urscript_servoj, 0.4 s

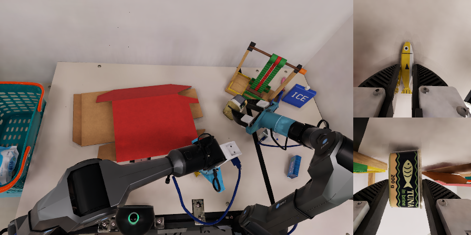R joints -40 107 -48 82 61 40, 387 -325 66, 68 56 -47, -64 77 -1, 51. L joints -71 128 -104 0 58 -2, 176 -185 24, 9 -22 -97, -93 -38 0, 18. Camera 2 -1 711, 47 -12 -88, -5 -99 10
servoj([-0.6932, 1.8702, -0.8414, 1.4373, 1.0687, 0.7050]) # right
rq_move(115) # right
servoj([-1.2355, 2.2274, -1.8106, 0.0075, 1.0092, -0.0357]) # left
rq_move(205) # left

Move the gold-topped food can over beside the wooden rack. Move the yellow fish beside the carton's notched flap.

rq_move(210) # right
servoj([-1.2358, 2.2279, -1.8065, 0.0070, 1.0055, -0.0357]) # left
rq_move(255) # left
